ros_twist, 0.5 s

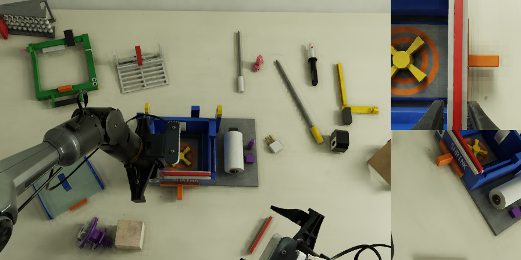R 120 -136 164, 56 48 -67, 81 -49 33, 99. L 266 50 73, -2 -38 -92, -100 1 1, 19. Camera 3 2 849, 42 -3 -91, 0 -100 4

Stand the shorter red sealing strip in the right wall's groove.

right_twist: {linear: {x: 0.007, y: -0.009, z: -0.019}, angular: {x: 0.01, y: 0.22, z: -0.33}}
right_gripper: {position: 0.099}
left_twist: {linear: {x: 0.002, y: 0.029, z: 0.069}, angular: {x: -0.04, y: 0.02, z: 0.02}}
left_gripper: {position: 0.021}
